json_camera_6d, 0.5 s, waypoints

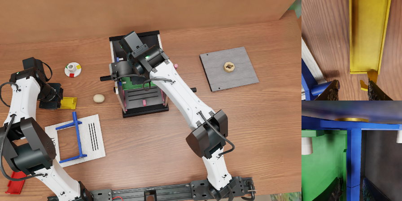R -58 -106 827, -24 0 97, -15 -99 -4, 19. L -380 8 918, 2 30 95, 4 -95 30, 32. Camera 947, -1 -34 -94
{"right": {"position": [-0.058, -0.106, 0.827], "rotation": [-0.960, 0.157, -0.234, -0.152, -0.988, -0.038], "gripper": 0.019}, "left": {"position": [-0.380, 0.008, 0.918], "rotation": [-0.999, -0.033, 0.028, 0.040, -0.953, 0.301], "gripper": 0.032}}

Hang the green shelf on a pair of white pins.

{"right": {"position": [-0.056, -0.103, 0.824], "rotation": [-0.959, 0.159, -0.235, -0.156, -0.987, -0.032], "gripper": 0.019}, "left": {"position": [-0.383, 0.026, 0.963], "rotation": [-0.999, -0.036, 0.013, 0.038, -0.944, 0.328], "gripper": 0.033}}
